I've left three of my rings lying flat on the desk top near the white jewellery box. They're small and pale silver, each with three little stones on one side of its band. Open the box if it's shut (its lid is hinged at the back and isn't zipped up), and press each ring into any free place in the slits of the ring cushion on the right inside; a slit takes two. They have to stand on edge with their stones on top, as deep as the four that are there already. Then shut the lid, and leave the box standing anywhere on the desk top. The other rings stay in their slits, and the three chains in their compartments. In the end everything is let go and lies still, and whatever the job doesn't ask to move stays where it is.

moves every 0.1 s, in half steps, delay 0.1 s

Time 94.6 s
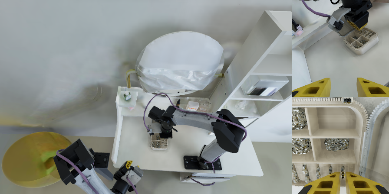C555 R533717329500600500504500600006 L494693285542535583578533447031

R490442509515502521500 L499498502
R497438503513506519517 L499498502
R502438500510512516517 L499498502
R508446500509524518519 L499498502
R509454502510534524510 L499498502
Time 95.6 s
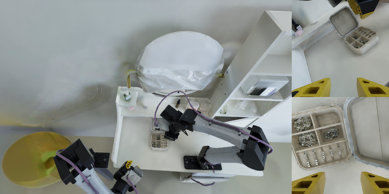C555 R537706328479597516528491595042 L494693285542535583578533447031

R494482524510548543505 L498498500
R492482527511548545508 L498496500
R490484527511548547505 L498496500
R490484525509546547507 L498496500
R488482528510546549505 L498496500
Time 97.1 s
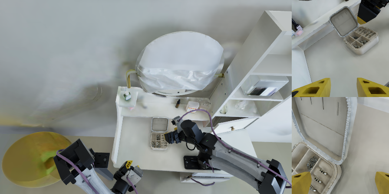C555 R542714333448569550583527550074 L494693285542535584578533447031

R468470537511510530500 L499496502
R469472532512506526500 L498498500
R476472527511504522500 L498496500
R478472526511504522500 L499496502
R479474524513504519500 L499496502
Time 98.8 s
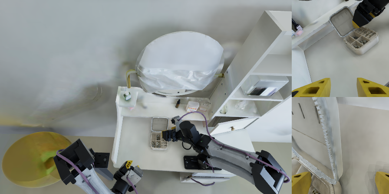C555 R539718337444563554583536544074 L494693285542535584578533447031

R489472513509502512500 L498496500
R490476511507502511500 L499498502
R492478510506502509500 L499498502
R492478510506500509500 L498496500
R492478510506500509500 L498498500
R492478510506502509500 L499498502
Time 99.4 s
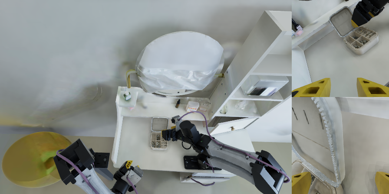C555 R538718338443562555582537544074 L494693285542535584578533447031

R492478508506500509500 L498496500
R492478508506500509500 L499496502
R492478508508500508500 L498498500
R492478508508500508500 L498498500
R492478508506500509500 L499498502
R492480508506500507500 L499496502
R492480508506500507500 L499498502
R492480508506500507500 L498498500
R492480508506500507500 L498498500
R492480508506500507500 L499496502
R473466515511502510500 L499498502
R456454521513502513500 L498496500
R446454523513502513500 L498496500
R445458526511504512500 L499496502
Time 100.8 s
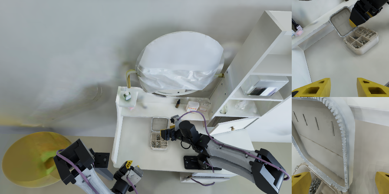C555 R535716338441560555581538546074 L494693285542535584578533447031

R450462524511506512500 L499498502
R452462522511506512500 L498498500
R470456511512492507500 L498496500
R488452501515478501500 L499496502
R499452494517464494495 L499496502
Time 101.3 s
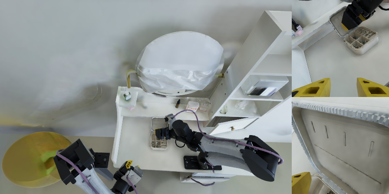C555 R528714339440559554579537548074 L494693285542535584578533447031

R501456487519452487495 L498498500
R502470481519444483494 L498498500
R502480475518440479494 L498496500
R503488470518436479494 L499496502
R501486471518434481494 L499498502
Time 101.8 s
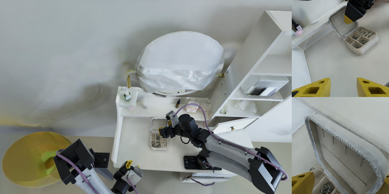C555 R531709339432559545568527568065 L494693285542535584578533447031

R502484473521434485494 L498498500
R500482473521434485494 L498496500
R498478474524432488494 L498496500
R498474474522432490494 L499498502
R499474471523432492494 L499496502
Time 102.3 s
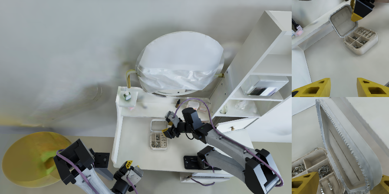C555 R533707337427563526544514589055 L494693285542535584578533447031

R502476467521434493494 L498498500
R500474449519440495494 L498498500
R498474433518448498494 L498496500
R502492423508464498495 L499498502
R508506422501480496500 L499498502
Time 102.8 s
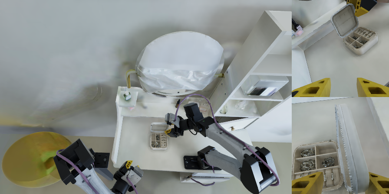C555 R534703333425564512515499599044 L494693285542535584578533447031

R507516451498498499514 L498496500
R506526482496514499514 L498498500
R512536507493520498528 L499496502
R514540517494518499520 L499496502
R515546511494510501520 L498498500
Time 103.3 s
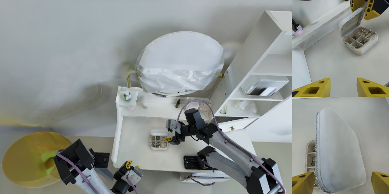C555 R535706327424564513514497599070 L494693285542535584578533447031

R515552503494504501509 L498496500
R513546495497500503506 L499496502
R512538491 L499498502
R518522488501494504500 L499498502
R525508484501494504500 L498496500
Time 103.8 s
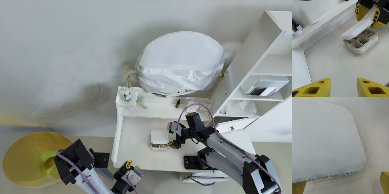C555 R539716327427566515520501598085 L494693285542535584578533447031

R530494480500492502500 L498498500
R533486474498492500500 L499498502
R528486464493490498500 L499498502
R520480462493490496500 L499496502
R513482462491490496500 L498498500
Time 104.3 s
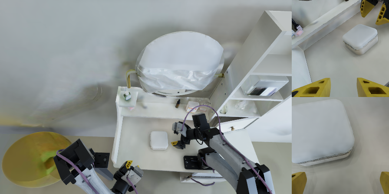C555 R546715327428567518522498598085 L494693285542535584578533447031

R512486464491492496500 L498498500
R513488468489494497500 L499496502
R511486470491494498500 L499496502
R512486472491496498500 L498496500
R508488475492496500500 L498498500
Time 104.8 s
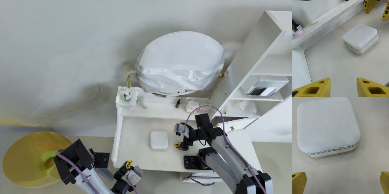C555 R548713324430570516520498598085 L494693285542535584578533447031

R503490479492496500500 L499498502
R500490484494494501500 L499496502
R497490486497496503500 L498496500
R497490488497496503500 L498498500
R497492488497496503500 L499496502
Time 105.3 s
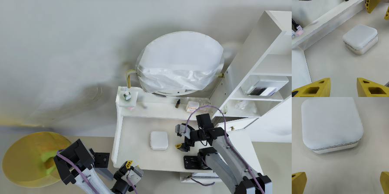C555 R549712323431571515520499598085 L494693285542535584578533447031

R497492488495496503500 L499496502
R497492488495496503500 L498498500
R497492488495498503500 L498498500
R496492491495498503500 L499496502
R496492491495498503500 L499496502
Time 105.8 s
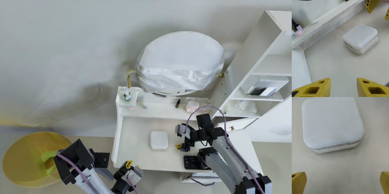C555 R550712322431571515519499598085 L494693285542535584578533447031

R496492491497498503500 L499498502
R496490491 L498498500
R496492491 L498498500
R498492492495498503500 L498496500
R498492492495498503500 L499496502
R498492490495498503500 L499496502
R496492491495498503500 L499498502
R496492491495498503500 L498498500
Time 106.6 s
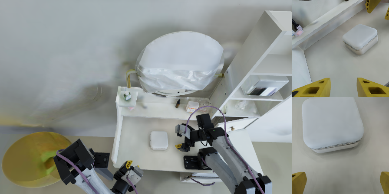C555 R550712322431571514519499598085 L494693285542535584578533447031

R496492491495498503500 L498498500
R496492491 L499496502
R496492491 L498496500
R496492493 L498496500
R496492493 L499498502
R496492493 L499498502
R496492493 L498496500
R498492492 L498498500
R498492492 L499496502
R496492493 L499498502
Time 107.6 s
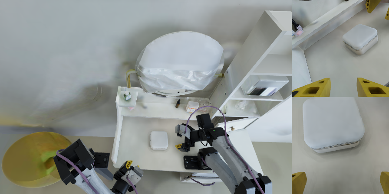C555 R550712322431571514519499598085 L494693285542535584578533447031

done
